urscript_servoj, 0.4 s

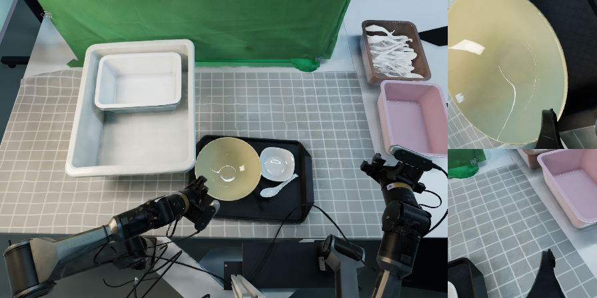R joints -25 40 -42 2 42 -2, 218 -387 275, 74 -32 -59, -39 -92 0, 53. L joints -61 59 -33 17 37 55, 153 109 133, 37 -35 -86, -68 53 -51, 39. Camera -26 43 943, 38 0 -93, 2 -100 1
servoj([-0.4360, 0.6965, -0.7360, 0.0267, 0.7355, -0.0282]) # right
rq_move(119) # right
servoj([-1.0602, 1.0267, -0.5677, 0.2995, 0.6525, 0.9555]) # left
rq_move(155) # left

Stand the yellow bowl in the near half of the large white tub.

rq_move(117) # right
servoj([-1.0577, 1.0219, -0.5544, 0.3000, 0.6561, 0.9790]) # left
rq_move(153) # left
